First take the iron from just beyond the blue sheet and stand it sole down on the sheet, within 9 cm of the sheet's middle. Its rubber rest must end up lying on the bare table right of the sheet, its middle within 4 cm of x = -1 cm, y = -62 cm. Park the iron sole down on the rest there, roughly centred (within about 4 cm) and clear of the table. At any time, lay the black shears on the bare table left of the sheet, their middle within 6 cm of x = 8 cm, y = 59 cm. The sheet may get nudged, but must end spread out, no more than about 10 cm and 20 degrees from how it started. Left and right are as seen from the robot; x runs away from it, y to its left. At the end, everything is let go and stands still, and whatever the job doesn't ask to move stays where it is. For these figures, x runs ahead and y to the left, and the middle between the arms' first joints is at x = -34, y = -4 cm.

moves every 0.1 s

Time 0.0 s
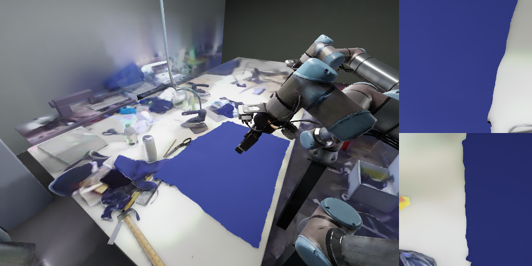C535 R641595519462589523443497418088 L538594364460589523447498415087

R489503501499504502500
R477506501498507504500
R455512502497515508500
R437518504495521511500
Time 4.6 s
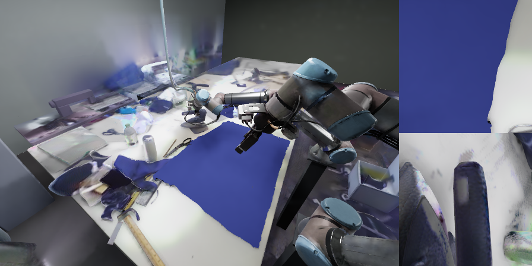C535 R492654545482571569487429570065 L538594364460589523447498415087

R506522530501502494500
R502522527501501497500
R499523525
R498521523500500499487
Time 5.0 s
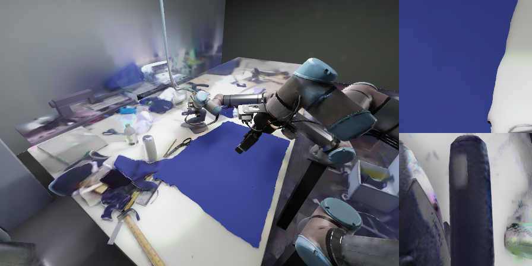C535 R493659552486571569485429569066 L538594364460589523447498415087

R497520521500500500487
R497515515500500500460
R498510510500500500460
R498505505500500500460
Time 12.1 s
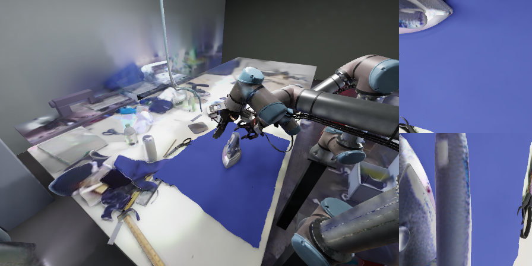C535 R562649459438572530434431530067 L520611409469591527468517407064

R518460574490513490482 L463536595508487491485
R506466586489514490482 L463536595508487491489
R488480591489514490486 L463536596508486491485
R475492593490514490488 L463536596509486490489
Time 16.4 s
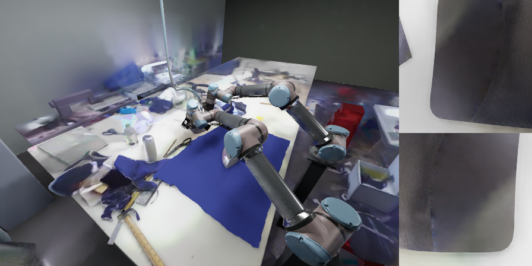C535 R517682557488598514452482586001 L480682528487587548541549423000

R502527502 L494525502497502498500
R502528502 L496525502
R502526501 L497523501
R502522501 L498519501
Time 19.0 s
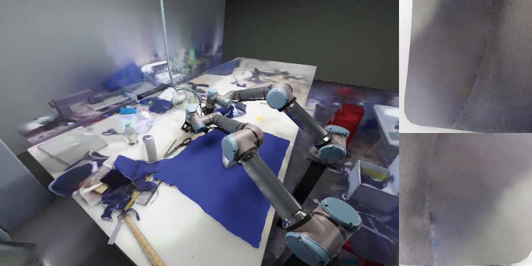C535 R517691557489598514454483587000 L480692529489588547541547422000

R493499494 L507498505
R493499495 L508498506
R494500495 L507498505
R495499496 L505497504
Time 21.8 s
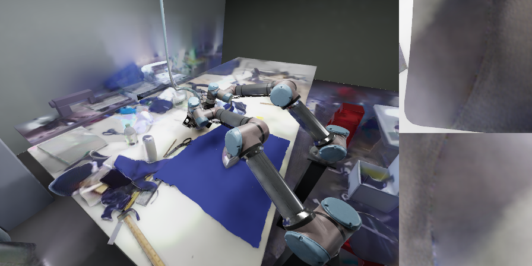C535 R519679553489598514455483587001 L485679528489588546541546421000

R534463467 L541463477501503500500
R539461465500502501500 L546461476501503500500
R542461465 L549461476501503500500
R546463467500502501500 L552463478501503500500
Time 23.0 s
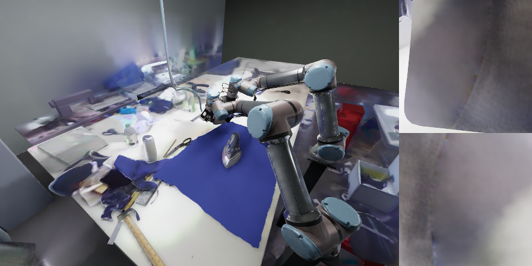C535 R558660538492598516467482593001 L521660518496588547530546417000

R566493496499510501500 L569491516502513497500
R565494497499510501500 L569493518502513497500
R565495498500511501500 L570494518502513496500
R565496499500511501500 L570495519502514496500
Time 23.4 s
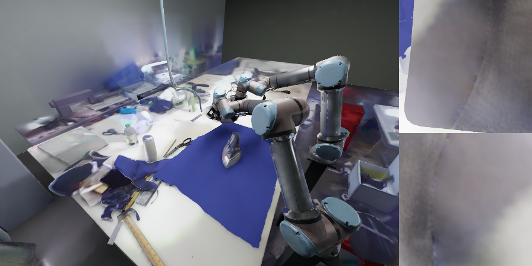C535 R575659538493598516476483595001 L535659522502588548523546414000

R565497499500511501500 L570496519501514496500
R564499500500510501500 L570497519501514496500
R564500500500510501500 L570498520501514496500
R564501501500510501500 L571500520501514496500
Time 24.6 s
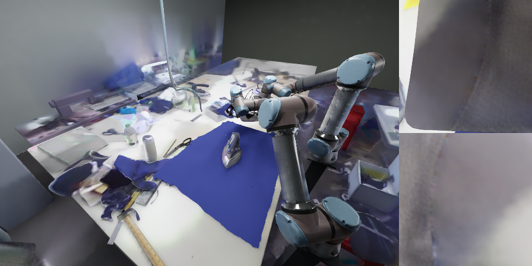C535 R623663541498598517502483598001 L581663536524586545498546411000

R560512505500510501500 L570513523500513495500
R559513505500510502500 L570513523500513496500
R559514505500510502500 L570514522500513496500
R559514505501510502500 L570514522500513496500
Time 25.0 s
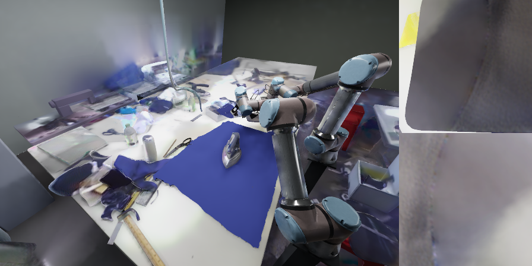C535 R638667543500598517511483598001 L595666541531585542491546412000

R559514506501510501500 L571514522500514496500
R558514506501510501500 L571514522500514496500
R558514506500510501500 L571515522500514496500
R558514506500510501500 L571515522499514496500
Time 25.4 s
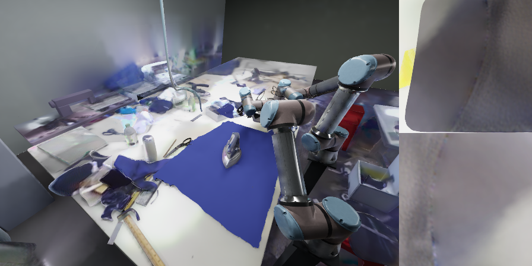C535 R653670545501598518520482596001 L611670547538585538483547413000

R558514506500510501500 L571515522499513496500
R558514506500510501500 L572515522499513496500
R558514506501510501500 L572514522499513496500
R558514506501510501500 L572515521499513497500
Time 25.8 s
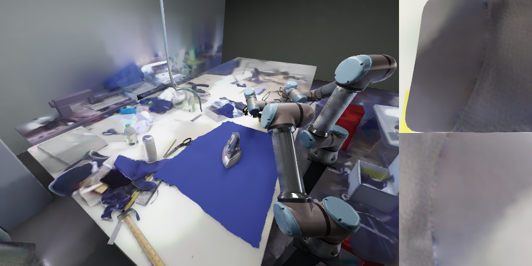C535 R668674546503598517528483594001 L626674552543584533475546415000

R557514507501510501500 L572515521500513497500
R557514507501510501500 L572515521500512498500
R557515507500510501500 L572515520500512499500
R557515507500510501500 L572515520500511499500
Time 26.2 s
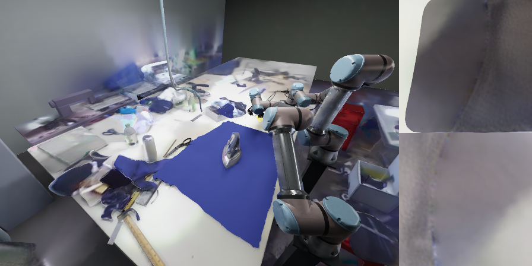C535 R683678548504598517536482591001 L641678558547583529468547418000

R556515507500510501500 L572515519500511499500
R550517507500509501500 L565517517500510499500
R544518506500508501500 L559518515500509499500
R535521506501505501500 L549520511500507499500
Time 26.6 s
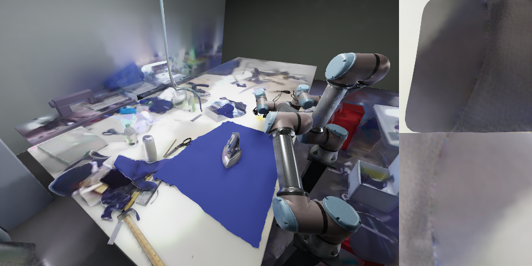C535 R696682550506598517544482588001 L655682563549583525461547420000

R527523506501503501500 L540522508500505499500
R519522505 L531521505500503499500
R513520504 L524520503
R507517503 L518517502
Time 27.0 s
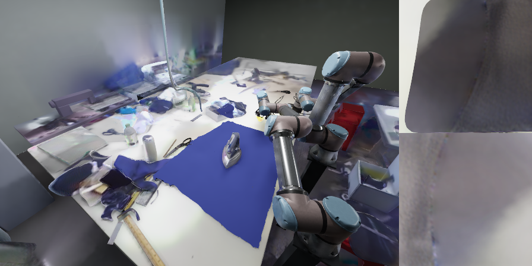C535 R702687551506598517546482587001 L661687565550583524459547421000

R502515502 L514514501
R499510501 L511509500
R498506501 L509506499
R497503501 L509503499
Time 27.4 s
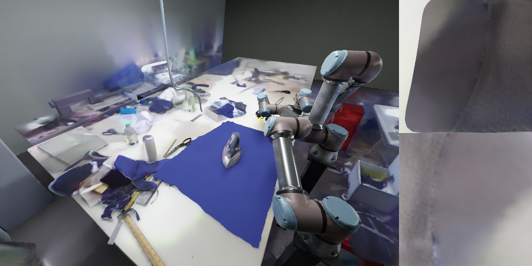C535 R703690551506598517546482587001 L662690565550583524460547421000

R497502501 L508501499
R497501501 L508501499
R497500501 L508501498
R497500501 L508500498
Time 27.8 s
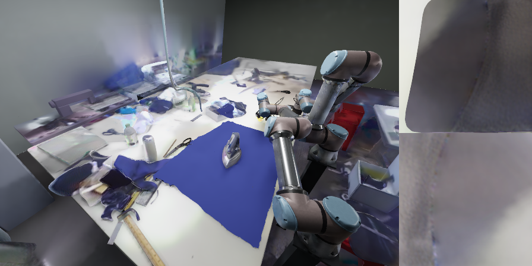C535 R703690551506598517546482587001 L663690565550583524460547421000

R497500501 L508499499
R497500501 L508499499
R499499500 L505499499
R502499499 L502499500
R505498498 L499499501
R508498497 L496499502
R508489497 L492487503
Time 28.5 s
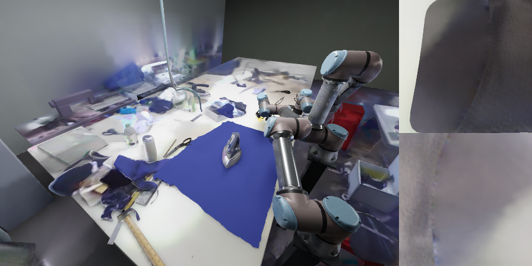C535 R704690551505598517545482587001 L663690565551583523459547422000

R507479497 L488476504
R502469497500500501514 L481461502500501500500
R498461497 L475450500500503501500
R488455494502496501506 L459439493502508503514
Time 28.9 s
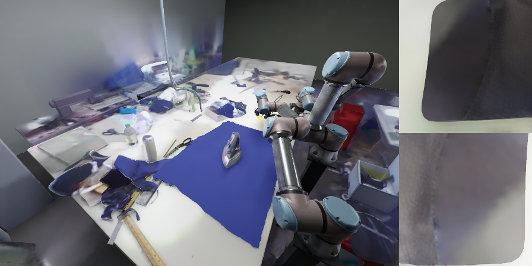C535 R705684550505598517545483587006 L659684565550583522458546422000

R479451490503492501506 L445432488504513506505
R465451485505488501500 L432432481506518508508
R453452482507484502495 L423432477507521509508
R445454479508482502505 L416435473507523510505
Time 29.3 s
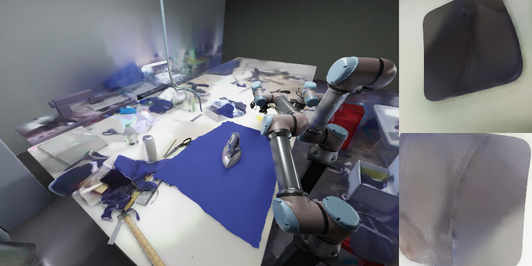C535 R698673547502598521538480590006 L644669562548585519446546430008

R440455478508481502506 L412438470507524510500
R438456476508481502509 L408445467507524510507
R436457475508481502506 L405450465507524510505
R436457474508481503506 L403459462507524510507
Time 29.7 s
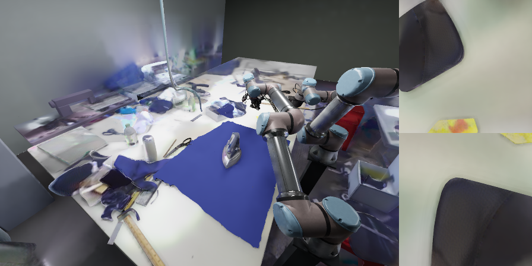C535 R683663541497596527524474594014 L622656554544589514429544445010

R436457474508481503506 L401466460507524510505
R436459471508480503506 L400475458507524510506
R435460470508480503506 L399481457507523510505
R435463467509480502507 L399489455507523510506
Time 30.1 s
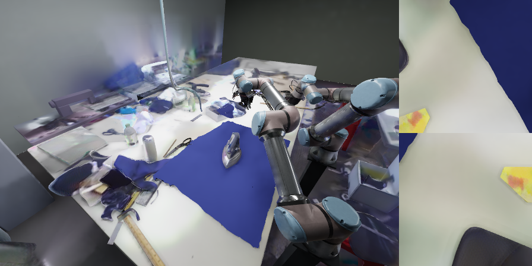C535 R668653534490594532509469594019 L598650544539591511416540463015

R435465465509480502506 L399493454507523510500
R435468462509480502507 L399495454507523510507
R435470459509480503506 L398497453507523510505
R435472457509480503506 L398498453507523511506
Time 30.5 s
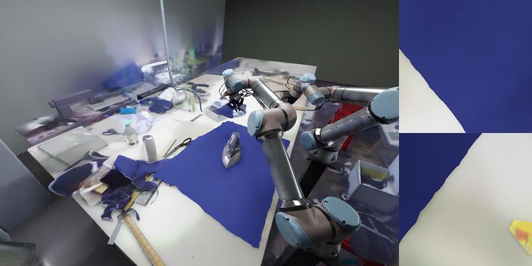C535 R652646525482591537494462592026 L574649533533594509408535482020

R435474454509479503506 L398498453507523511506
R435477451509479503506 L399498453507523511507
R435479449509479503506 L399498454507523510505
R436483447509480503507 L399498454507523510507
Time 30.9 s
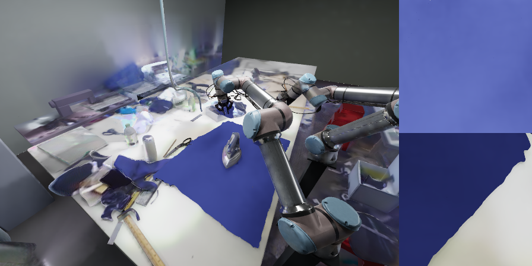C535 R637640514474588539480455587031 L549649522527596509404527502025

R437486445508480503506 L398498454507523510505
R438489443508480503507 L398500454506524510506
R438490442508480502507 L399502454506524511505
R439491441508480502506 L399507454507524511506
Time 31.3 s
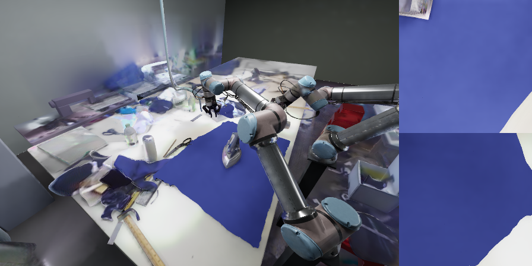C535 R622638501465585540467449579038 L525649511520597510404518523030

R439492441509480502506 L400515455506524511505
R439493440509480503506 L408521458506523510506
R439493440509480503506 L415527461506521509505
R439494440508480503507 L424532465505520509505
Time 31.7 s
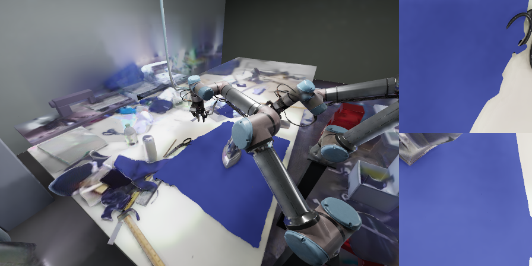C535 R608636487457581540455443569043 L503653500514598512409508541035

R439495440508480503506 L430535468505519508500
R438499441508480503507 L435539470505518508505
R437503442509479503506 L439543472505517508500
R440508446508480503506 L442547473505517508505
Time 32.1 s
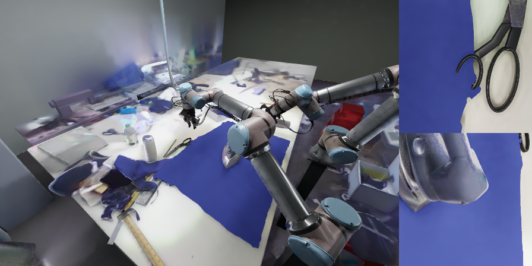C535 R593636473449578537446437557050 L487662493509599514416500555039

R442513450508481503506 L444549474505516508500
R445517455508482502506 L452545478504514507500
R446521458507482502505 L459541481503512505500
R447525462507483502505 L472529486502509504500
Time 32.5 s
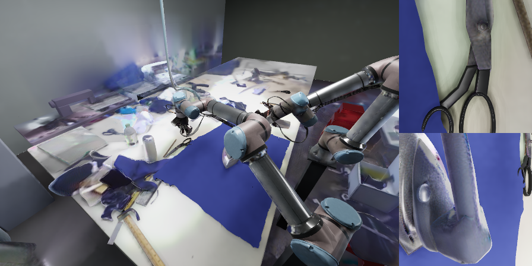C535 R580640461442574534440433544055 L475673487505598517424493565042

R448528464507483502505 L482519491501506502500
R454527469506485502500 L490511495501503501500
R460525473506487502500 L495506497
R471518480504491502500 L498504499
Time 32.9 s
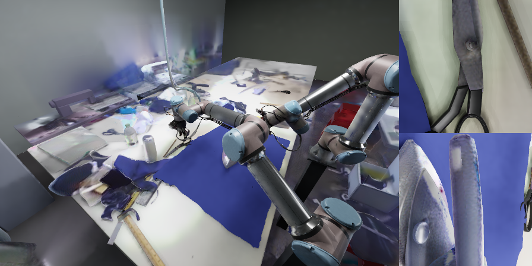C535 R569647454437572530436430532059 L472676486505598517427492567042

R481512487503494501500 L499502499
R489506492501496501500
R494502496
R497500497
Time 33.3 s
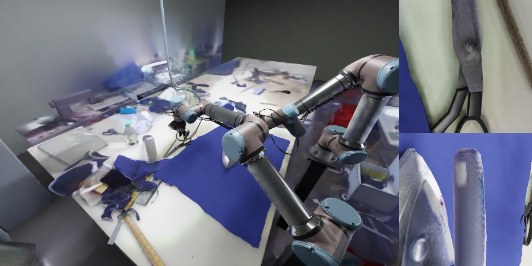C535 R566649452435571528435429528059 L471676486505598518427491567042

R498499498
hold
hold
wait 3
R494507503500501500505 L494504494496501502500
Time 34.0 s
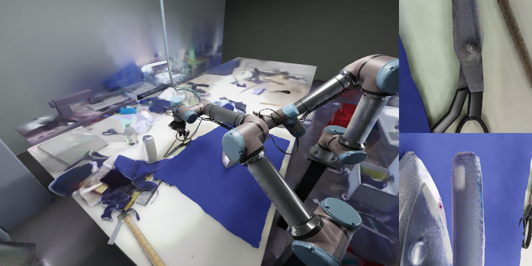C535 R565649451435571528435429528059 L471677485505598518427492567042

R488514506500501500505 L487509488493502504500
R481522509500501500508 L479515480490503506500
R477527512500500500508 L473519474487503507500
R476528513 L474521475488503507500
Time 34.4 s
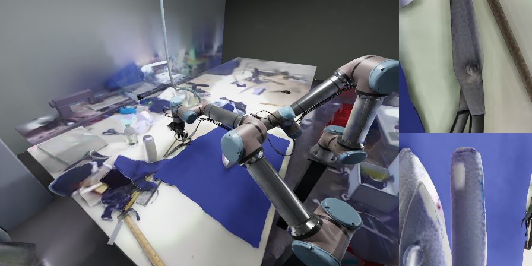C535 R561653453435571528435429528065 L468680481501599510428494569042

R476528512 L477522477489503506500
R477526512 L483522484492502504500
R478525511 L489522490495501503500
R480523510500500500486 L493522494497501502500
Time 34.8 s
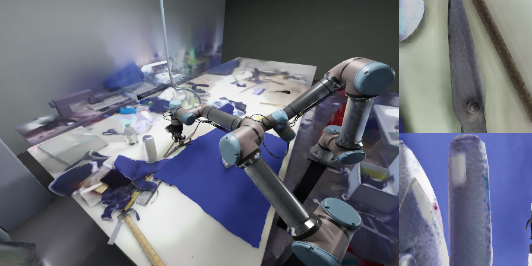C535 R556660455435571528435429528067 L463685477498600503429496571042

R481521509500501500486 L496522497
R486516507500501500460 L498520498
R491510505500501500460 L499518499
R495506503500500500460 L499513499
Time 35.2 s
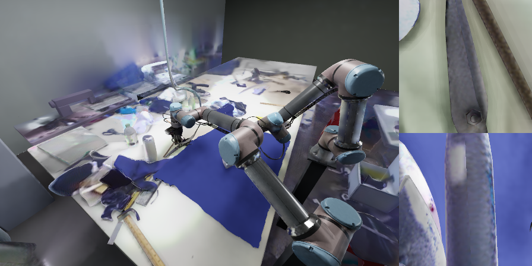C535 R552663457435571528435429528046 L463690477497600502430497571042

R498503503500500500460 L499509500
R499502502500500500461 L499506500500500500460
R500501501500500500473 L499503500500500500460
R500500501501500500477 L499502500500500500460
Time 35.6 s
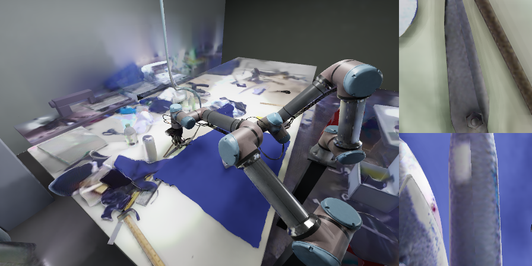C535 R552664457435571528435429528024 L463691477497600502430497571039

R500500501501500500477
R500500501501500500477 L499500500500500500464
L499500500500500500473
L500500500500500500473
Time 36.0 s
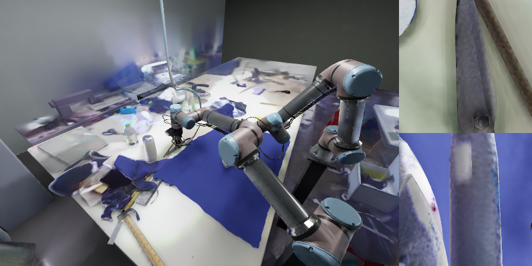C535 R551664457435570528435429528024 L462692477497600502430497571026

L500500499500500500474
hold
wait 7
R500491500 L500494504501500501490
R500483500 L499488509502500503490
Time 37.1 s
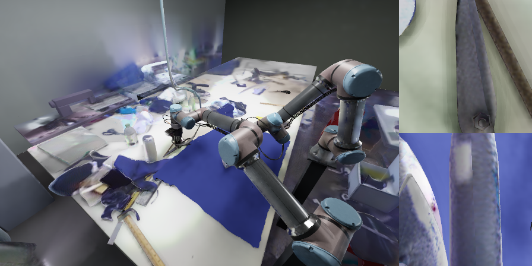C535 R551664457435571528435429528024 L462692477497600502430496571026

R506472506 L497481520506500508490
R512462511 L495474532509500512490
R525461527 L494465540511499516490
R539466542 L493460545513498519490
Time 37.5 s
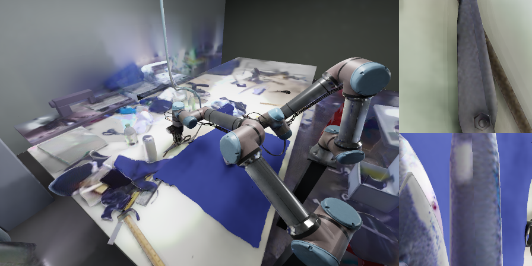C535 R554658460435571528435430528024 L461687483488599508430486570026

R552476556 L495448534510493514490
R561482567 L497437523508487509490
R566487573 L501430503505481504490
R569490576 L503427486503476500490
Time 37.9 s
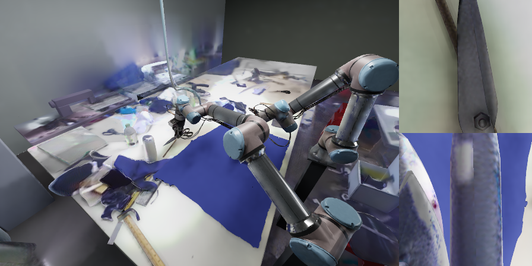C535 R568654476436571528434430528024 L460675488479597512426476563026

R571491578 L508438458503472498490
R571492578 L512451435502470497490
R573493577501500500490 L516469413502468496490
R574494576 L518482399502467496490
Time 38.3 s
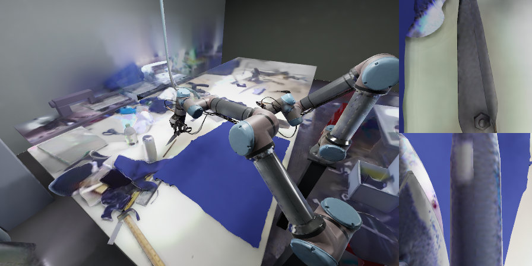C535 R584652495436571528435430528024 L462663475479597509412477543026

R575494574 L520490391502467496490
R577495573 L521495387502467496490
R578495571 L521497385502467496490
R580496569 L522498384502467495490
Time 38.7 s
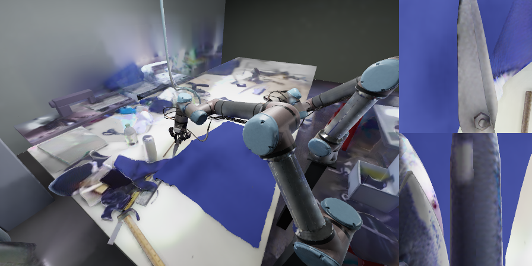C535 R603652513436572528434430528024 L467662449480598504403480517026

R582496567 L522499384502466495490
R584496564 L522499385502466495490
R586497561 L522500385502466495490
R588497559502500501490 L522500385502467495490
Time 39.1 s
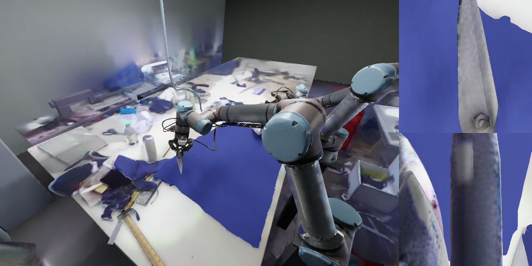C535 R623652530436572528434430528024 L472662421484599500402484489026

R590498556 L522500385502467496490
R591498554 L522500385502467496490
R592497553 L522500385502467496490
R593497551 L522500386502467495490
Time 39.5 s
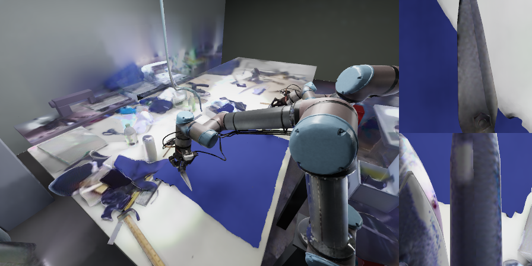C535 R644652543436572528434430527024 L478663393488599498408488462026

R592498549 L522500386502467495490
R591499548 L522500386502466495490
R580505542 L522502386501467495490
R570510537 L522503386501469496490
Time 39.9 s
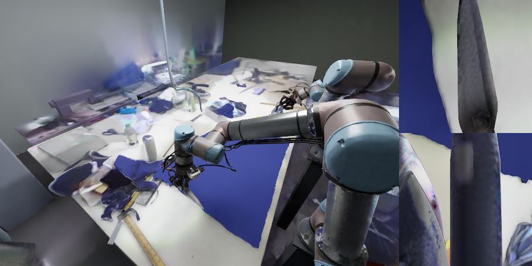C535 R666653555436571529434430527024 L483663365493600496422492438026

R550517527 L522509388501469496490
R534522519 L521515391502469496490
R520523512 L518523402501476497490
R510522507 L515529412501482498490
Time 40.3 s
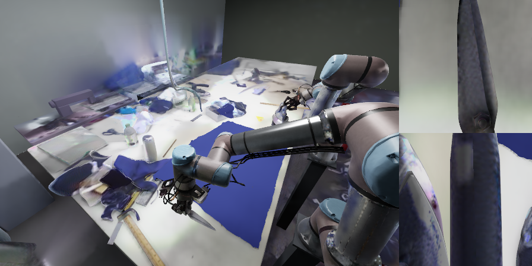C535 R676657561436571529434430527024 L487667339498600496439495421026

R505518504 L512537424501489499490
R501514501 L510544433501494499490
R500511501 L508548443
R499509501 L507548452
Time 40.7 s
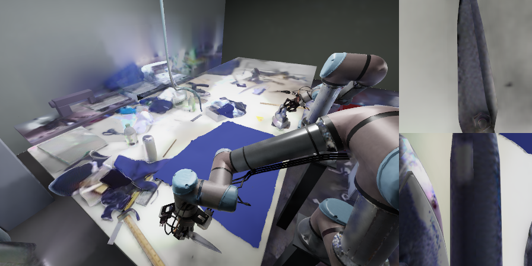C535 R677662561436571529434429527024 L490677322499600497445496417026

R499506500 L505544466
R499503500 L503540477
L502532487
L501525494
